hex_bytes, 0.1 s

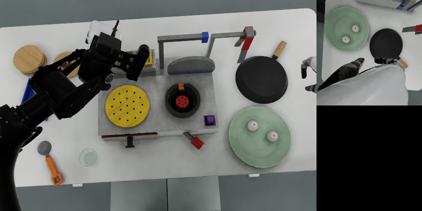R 329 651 260, -19 98 5, -20 -9 98, 20, tips -1 127 192, 0 168 211, -15 120 159, -37 126 154, -58 132 150. L -160 730 382, -16 99 -1, 14 3 99, 46, tips 5 97 200, 6 176 212, 18 115 159, 40 119 155, 62 123 151. Camera 866, -3 95 30, 100 3 0

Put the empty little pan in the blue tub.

800800800800800800BAC8008008008008008008008008008008008008008008007F48017F7800800800FFF800800800800800800800800800800800800800800800
